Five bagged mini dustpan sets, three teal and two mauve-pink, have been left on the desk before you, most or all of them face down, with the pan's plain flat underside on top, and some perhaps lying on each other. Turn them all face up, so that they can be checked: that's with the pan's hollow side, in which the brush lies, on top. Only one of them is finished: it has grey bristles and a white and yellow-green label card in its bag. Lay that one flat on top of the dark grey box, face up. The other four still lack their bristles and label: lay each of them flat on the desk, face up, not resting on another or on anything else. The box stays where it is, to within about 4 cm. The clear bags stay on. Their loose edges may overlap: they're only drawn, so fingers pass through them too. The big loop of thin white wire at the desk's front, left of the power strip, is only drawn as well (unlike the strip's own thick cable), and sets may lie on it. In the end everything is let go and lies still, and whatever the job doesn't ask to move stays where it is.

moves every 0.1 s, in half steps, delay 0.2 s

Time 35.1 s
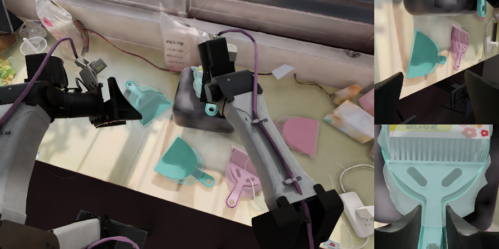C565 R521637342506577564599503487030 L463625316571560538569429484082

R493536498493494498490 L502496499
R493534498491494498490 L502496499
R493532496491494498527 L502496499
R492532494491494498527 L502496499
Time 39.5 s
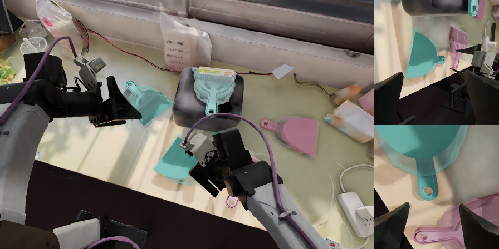C565 R519661285465589530562499578069 L463624316571559538568428483082

R480496489498488509500
R480494489498488509500
R480494489498488509500
R483494490498490509500
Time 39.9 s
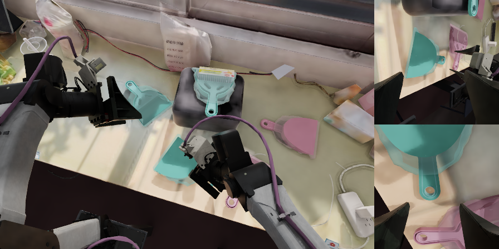C565 R519662284464589529561499580069 L463624316571559538568428483082

R483494490498490509500
R483494490498490509500
R483494490498490509500
R483494490498490509500
R483496490498490509500
R485496490498492509500
R490498492498494507500
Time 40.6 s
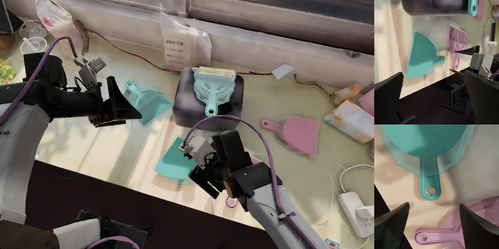C565 R519662284463589528559499580069 L463624316571559538568428483082

R492498494499496504500
R493500496
R495500495
R493500496
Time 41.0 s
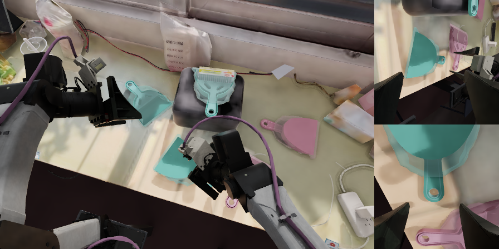C565 R518661284461588527558501581069 L463624316571559538568428483082

R493498498
R493498498
R496498499
R496498499
R494498500
R493498498
R495498497
R495498497
R495512497499496502500
R493526498496494501500
R495554495494494500500
R494580493491492498500
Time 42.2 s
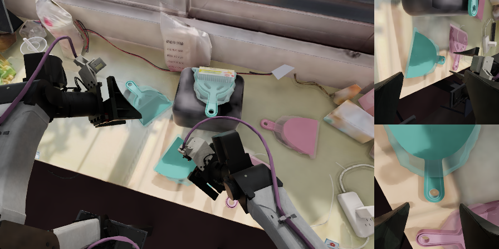C565 R517662284460588528558500582069 L463624316571559538568428483082

R496592486487492497500
R498584484487492497500
R497558488489494499500
R495542489492496500500
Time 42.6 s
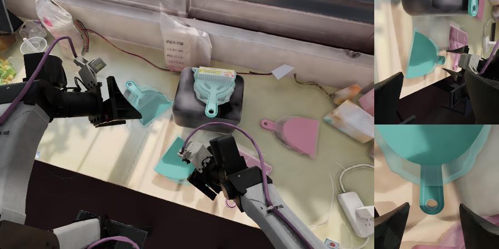C565 R517672284460588527556500583069 L463624316571559538568428483082

R495538491494496502491
R498548486492498500491
R504548482489498497460
R509548479486500493460
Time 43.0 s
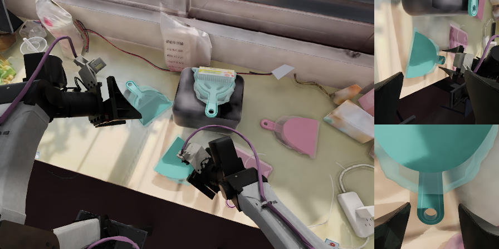C565 R516674285458586528554500584064 L463624316571559538568428483082

R515548477485500490460
R519546476484500488465
R519544476485500490465
R516544475485500490465
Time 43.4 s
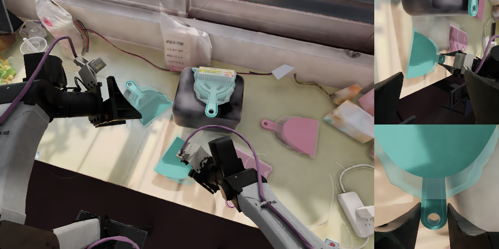C565 R514674286455585528554500584035 L463624316571559538568428483082

R517518477485500490490
R517494477485502490490
R514462484484506500490
R508434498489512511490
R497426513494512518490
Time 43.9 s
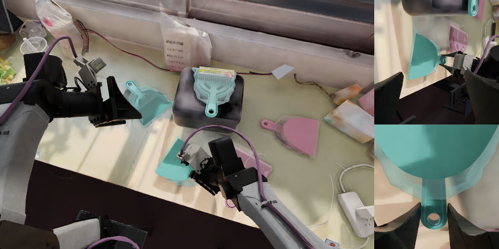C565 R516674283458588524553503585035 L463624316571559538568428483082

R491408529501514527490
R490396532500516531490
R489388530497518536490
R486408526500514531490
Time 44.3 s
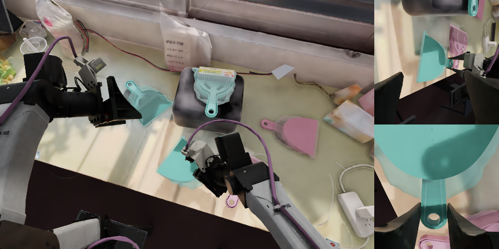C565 R518666281456587520557511581035 L463624316571559538568428483082

R486408526497516536490
R490404525492518541490
R490416525495516536490
R489420528496518540490
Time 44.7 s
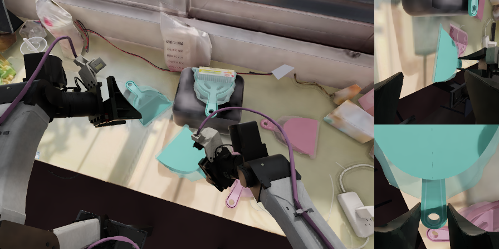C565 R518654284446582522562521576035 L463624316571559538568428483082

R489424522493520543490
R493418527491524550490
R492412531492524554490
R490410532492524556490
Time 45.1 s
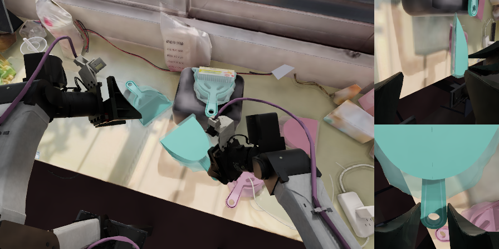C565 R518646287436573525566534567035 L463624316571559538568428483082

R489410530492524556490
R491414527490524556490
R493420520486524556490
R497436511480522557490 L511498501501500489500
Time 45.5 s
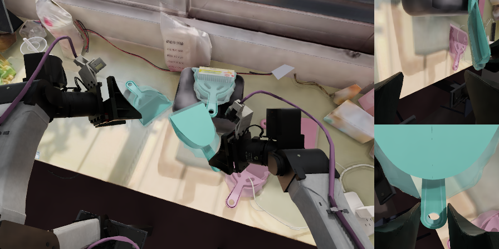C565 R518637293425557534565551556035 L463624316571559538568428483082

R497450505476522556490 L521496503500500477500
R499458504474520557490 L546494502498500463500
R499460502471520555490 L567496495492500453500
R502464501469520556490 L583490486486502446500
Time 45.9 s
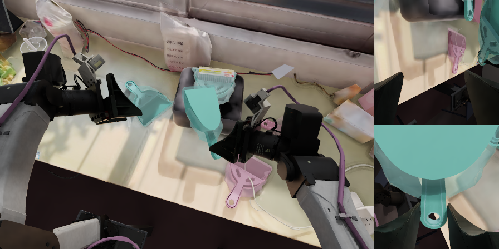C565 R518629299419538545558566548035 L464623319573554541565427480082

R502470501465520557490 L596478479482504441500
R505474503464520557490 L600474473478504440500
R507480504461520556490 L603478466469504440500
R507488502464514543490 L575490462461502455500
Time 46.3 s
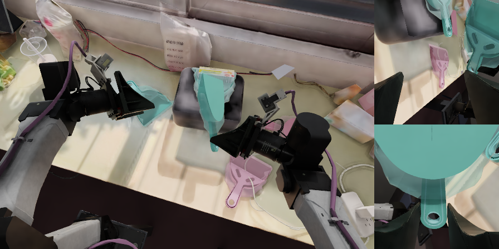C565 R518624302418518554544580541035 L475622324583532545547416472082

R510496508465514538490 L571498463456502460500
R513498517470518537490 L576496474467500461500
R514504523472518534490 L577498477472500464500
R517510526469520533490 L573514485462498467500
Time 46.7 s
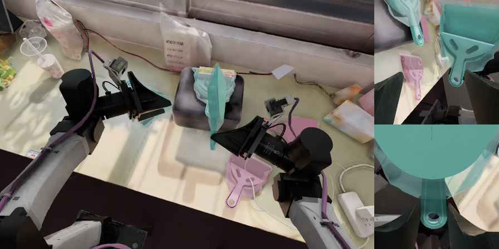C565 R518619302418505558528590533035 L488618322590513541526408472082

R516510529473518530490 L563522496462494473500
R515506527478518527490 L558520499467494476500
R515508525481514522490 L542516501474492482500
R512510524482514519490 L533516501477492485500
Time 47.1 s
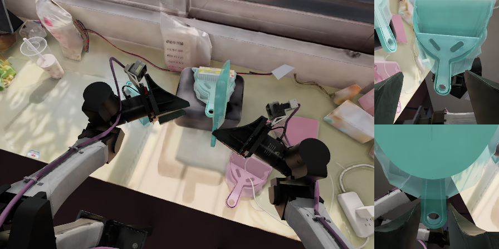C565 R518618304422498563517596524035 L501616320593499537509404475082

R512510522485512514490 L529516501482492488500
R511510520487510514490 L527516499485494490500
R511510520490510511490 L522520498485494491500
R509512518490510511490 L518520497487494491500
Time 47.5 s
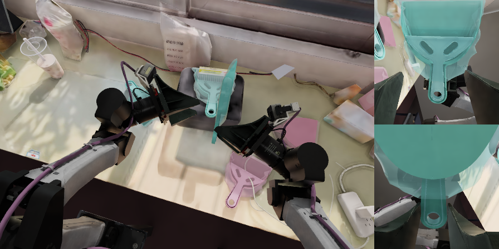C565 R519617305425495566510598519035 L507615320592494538502402480082

R508512516492508508490 L515520496488496493500
R511510518492508508490 L516520498488496495500
R508510516492508508490 L516518498490496494500
R508512516491508506490 L514514496493496496500
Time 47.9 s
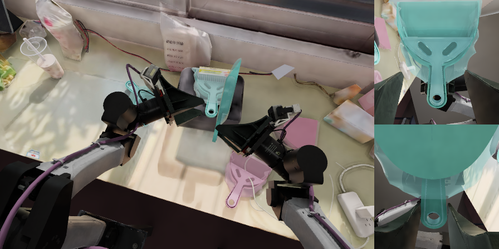C565 R520617306427493568506598517035 L510615321592491539498402482082

R508512514493506504490 L509516495491496496500
R506512515495506503490 L505516495491496498500
R506512513495504503490 L503516495491496498500
R506512513494504502490 L503516495494498500500
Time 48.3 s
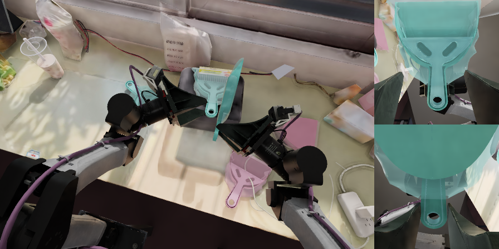C565 R521617306429492570505599516035 L511615321591489539496402483082

R505514511494504502490 L502518493494498500500
R505512511 L502518493494498500500
R505512511 L502516493494498500500
R505512511496504501490 L502516493494498500500
R505512511 L502516493494498500500
R505512511496504501490 L502516493494498500500
R505512511496504501490 L502516493494498500500
R505512511496504501490 L503514495494498500500
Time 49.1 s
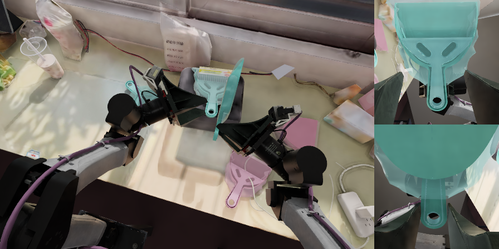C565 R521617307429492570504599516035 L512616321591489540496402483082

R505512511 L501510498
R504506507 L499504498
R503502503
hold
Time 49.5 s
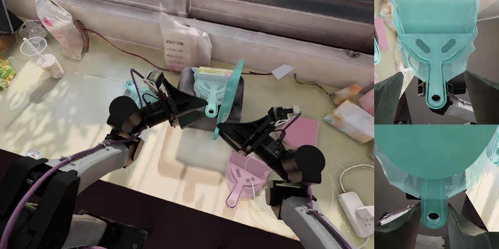C565 R521619308430493571504599514035 L512617320591490541496401485082

hold
hold
hold
hold
hold
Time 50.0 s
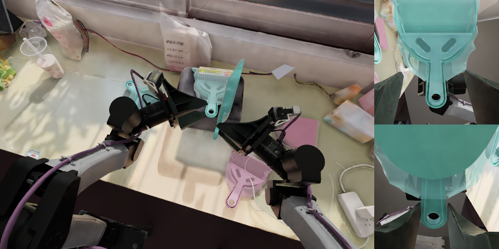C565 R521619308430493571504599514035 L512618320591491541496401486082

hold
R500498500 L512496497502502499500
L521492494504502499500
L541488489508504498500
L553482490510502497500
L552482494510502497500
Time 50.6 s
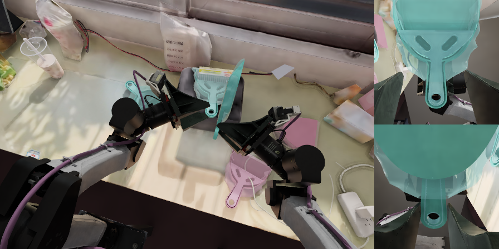C565 R521619308430493571504599514035 L514617319591490540495401486082

L546478502512498497500
L532478512512496497500
L524478512512496499500
L514480515510496499460
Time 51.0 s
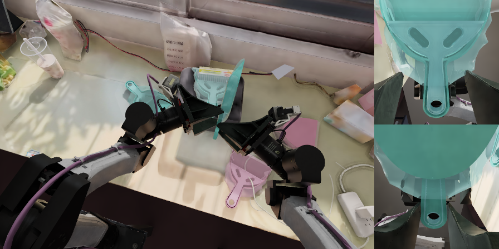C565 R521619308430493571504599514035 L522618315592489537494401486082

L510480514510496499460
L506482513508498500460
L506482513508498500460
L505482511508498500466
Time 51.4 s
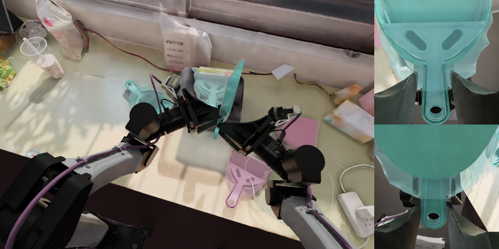C565 R521619308430493571504599514035 L524617315592489538494401484039

R499496498 L505484511508498500471
R499496498 L505484511508498500471
R499496498 L505484511508500500471
R499496498500500500535 L505484511508498500490
R499496498500500500535 L503484512508498500490
R508496498500500500530 L497480513508500500490
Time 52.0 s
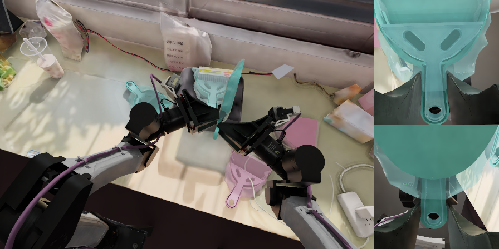C565 R521619308430493571504599513037 L524617315592489538494401484030

R513496494 L491476515506500498490
R531498492506492490500 L478464518508500498490
R548502487510486483500 L463452522508500498490
R554508492517480471500 L463434518509500502490
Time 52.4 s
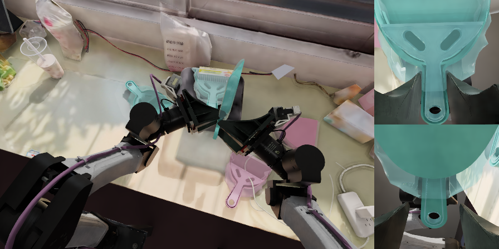C565 R522619308430494571504599513069 L523617316592489538495401484030

R545508498523472463500 L470412506514502505490
R538516504528468457500 L480400489523504517490
R535524507531464454500 L483402482531502529490
R533528508535464453500 L483410476539502537490
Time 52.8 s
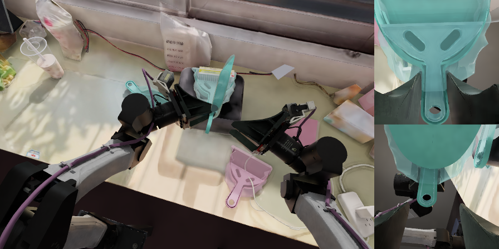C565 R531621308426501567514598514069 L518616319591498541501400493030

R536524511543464453500 L481412474546502540490
R539522514549464452500 L481420474546502542490
R543522520556464452500 L479428477546500542490
R544522526563462450500 L482436478547500543490
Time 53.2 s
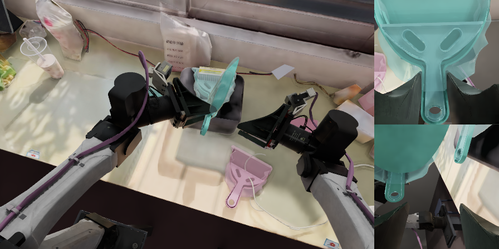C565 R536626309418515555528595516069 L515611314590520539524403493030

R548524533570462450500 L482444478545500544490
R552526538572462450500 L481454482543498544490
R555532543570464450500 L477464485541498545490
R556538545565466450500 L476478486539496545490
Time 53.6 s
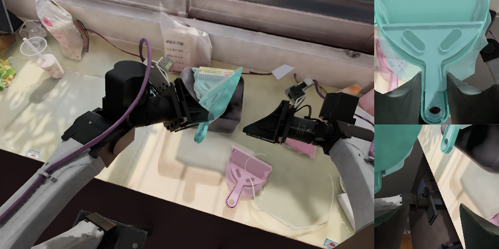C565 R541629310413527541540587528069 L513609308583540540549414485030

R555540543557466452500 L474490486537496546490
R556542539550468454500 L472504487533496547490
R556544539544468457500 L470514489533494547490
R555544535539470459500 L471524491531494546490
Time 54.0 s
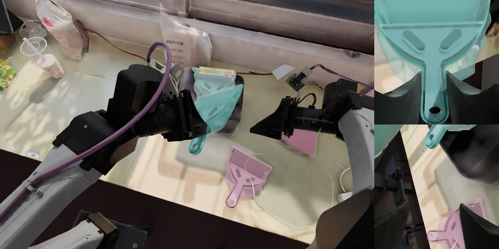C565 R548633314413538533550568553069 L510613302570558542570433477030

R552544534535472460500 L469534492528492544490
R540534525526480472500 L470526498521492534490
R537532521520482474500 L468544496518492535490
R537532521516482475500 L469554494518492537490
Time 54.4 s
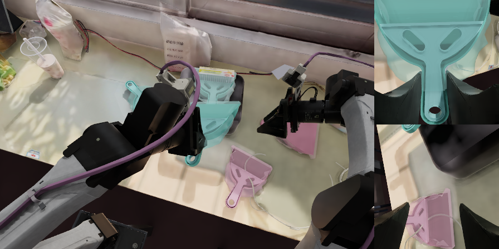C565 R555638318419551527553546571069 L508621298555568548584454471030

R534532520515482477500 L472554489515494533490
R533538522515482477500 L471554493515492531490
R534544526515482477500 L472560495515490531490
R532542527513482478500 L476560494513492532490
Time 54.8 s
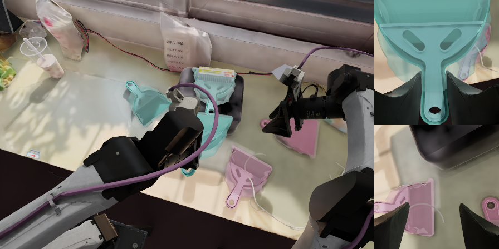C565 R560641320424560525552533579069 L506631294541575553591471470030

R531550531511482478500 L479564497512492528490
R532556533511480478500 L482570501511490524490
R530558534511482478500 L482570501510490522490
R529558530509482481500 L484566500507492519490
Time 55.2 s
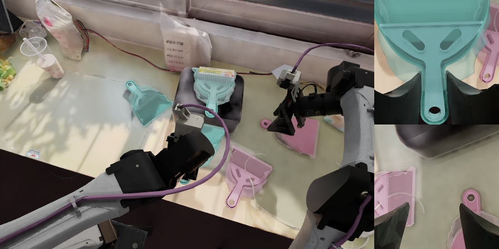C565 R566646325431569524549520585069 L503643292528578556594488470030

R524552529510484483500 L486556504508492514490
R521546532510486485500 L489546505507492511490
R515540527510488489500 L489536505506494509490
R511536524506488492500 L491528505506494507490
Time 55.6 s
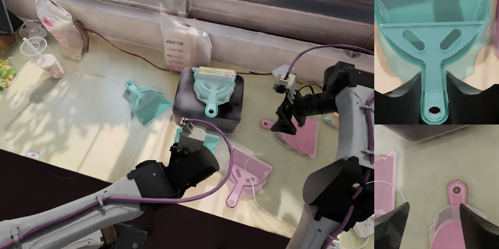C565 R571653328438575522545512589069 L501654290520579558596497471030

R506532523507488494500 L493524506503496505490
R503532520505490495500 L495520505
R500530516503492497500 L495518505
R498528517503492497500 L495516505
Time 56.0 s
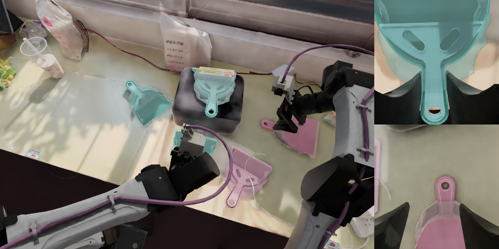C565 R574657330442578522542505591069 L501660290517578560596500472030

R496524518504492499500 L495512505
R496526518504492499500 L495512505
R496526518504492499500 L495512505
R494524516502494499500 L495510505
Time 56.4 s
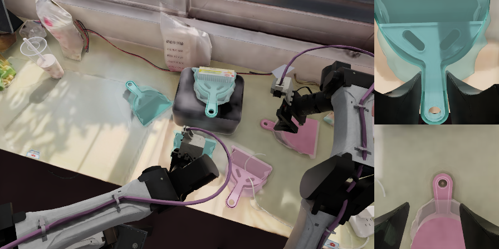C565 R576658331444580521540504592069 L500663290517579559596500472030

R491522515 L495504505
R491518513 L498500507
R491518513503496503500 L498498507
R490518511503496505500 L498498507
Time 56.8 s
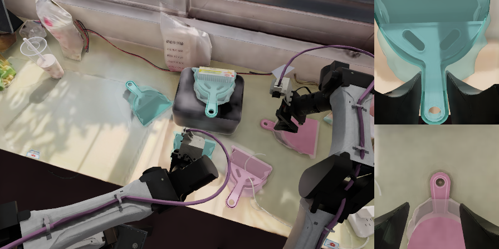C565 R576659332445581521539502592069 L500664290517579559596501472030

R490518509502496506500 L498498507
R486518504500496506500 L498498507
R488518503500496506500 L498498507
R488518503498496507500 L497498505
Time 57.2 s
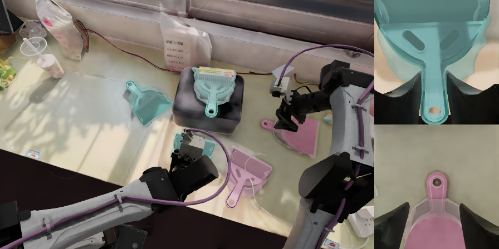C565 R577659333446581522538500592069 L500664290517579559596501472030

R486518504498496507500 L499498504
R489518507500498506500 L501496504
R489518505500498506500 L501498502
R486518504498498507500
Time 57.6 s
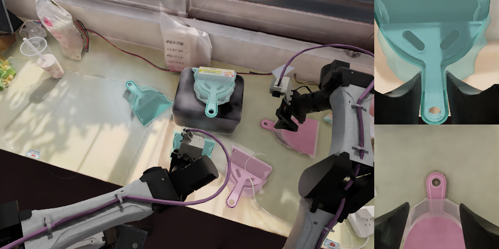C565 R577659333446581522538500592069 L500664290516578560596502473030

R486518502498496507500
R486518502498496507500
R486518504498498507500
R485530504498496507500
R480544503496494507500
R471570501492492510500 L500506500
R465592501489490511500 L500516500
R466596497489492511500 L497536497
R468592496489492511500 L492552492
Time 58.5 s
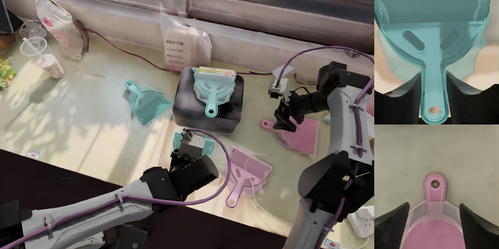C565 R576662334446581522537500593069 L500664291516578561596501473030

R474570495492494510500 L489554490
R481552497494496510500 L491546490
R481550497496496509491 L494532493
R481550497496496509491 L494524493
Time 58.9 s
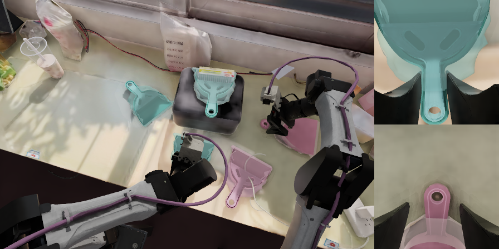C565 R574672333444581517535504594069 L500671291516577561596500473030

R480546495494496510460 L491522490495500505527
R480540493494496510460 L488522487493502506527
R481538491492498510460 L488522487493502506523
R480538489492498510465 L493514489495502503500
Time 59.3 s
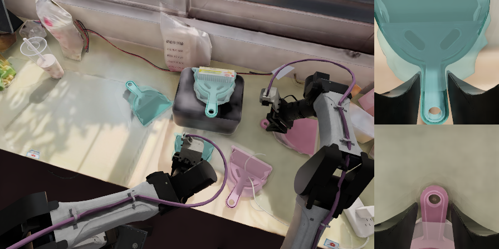C565 R574674334445581519535502594041 L501672291516576563597500474044

R480538489492498510465 L493512489
R480538489492498510465 L493512489
R480538489492498510490 L493512489
R479516483492498510490 L493496489
R477494477492498510490 L493478489
R471468462488506518490 L496450493494502493500
R466440449484512525490 L508422500493502481500
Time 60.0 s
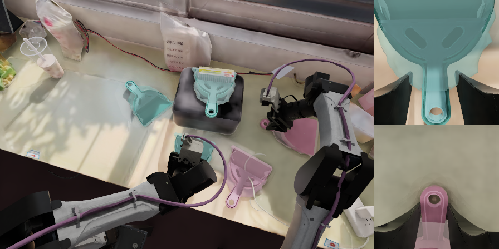C565 R574674334444581518535502594036 L500673291515577562597502475056

R455404440482522534490 L523402508493502465500
R448372444485530537490 L527394516491500457500
R448366454487534539490 L522414513489502457526
R451376463488536540490 L521432509487504460526
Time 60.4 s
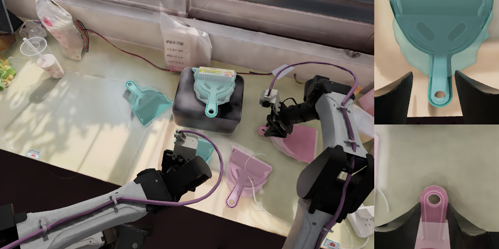C565 R569669325438578512538517591036 L497665290518579559597495477056

R462416475490530534490 L519452503488506470514
R460442482485530537490 L519452503489506468500
R457450487482532540490 L520446505488506464500
R454448491479536545490 L519438507489504457500
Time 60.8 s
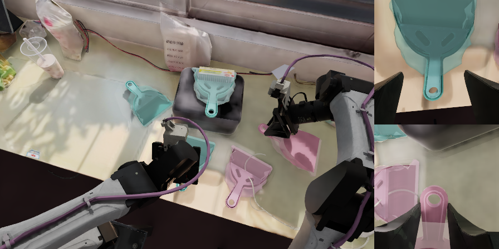C565 R563653320430570517548527583036 L498658292529578555596478480082

R453442496481538544490 L520438507488506454500
R454438498481540546490 L522438506488506454500
R451436496479540547490 L519440503486506454500
R451434494476540550490 L521442501486506454500
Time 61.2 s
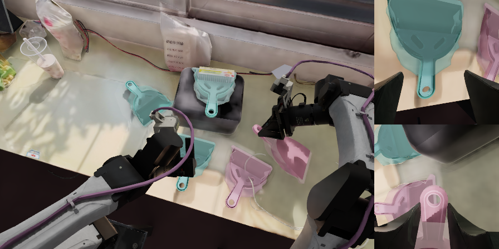C565 R557650318423560521555544571036 L497653295540575552591462485082

R450436493474538550490 L521438501488506454500
R447436489470538551490 L518438499488506454500
R445436488469536554490 L516440498488508454500
R444434484467536554490 L515442496488508454500
